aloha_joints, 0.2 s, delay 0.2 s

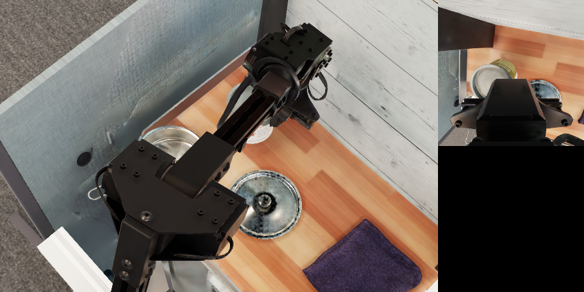R joints 18 24 -1 11 68 0, 347 142 103, -5 17 -98, 21 -96 -18, 8. Camera 17 -147 852, 30 35 -89, 76 -65 0
[0.308, 0.416, -0.014, 0.195, 1.188, 0.001, 0.17]

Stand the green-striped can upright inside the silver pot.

[0.313, 0.406, -0.013, 0.199, 1.196, 0.002, 0.06]
